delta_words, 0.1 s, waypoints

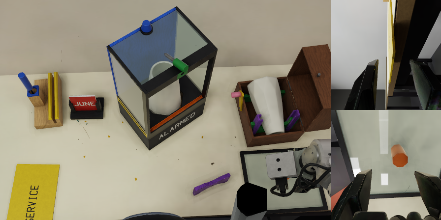R 302 835 243, 0 100 1, -1 -1 100, 49. L -243 875 84, -40 0 92, 1 100 1, 34. Camera 875, 1 90 44, 100 -1 0

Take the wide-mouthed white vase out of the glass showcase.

R left 37 up 32 away 10 tipaway 2 cw 3 tipleft 6 open 1 L left 12 up 1 away 27 tipleft 1 open 1
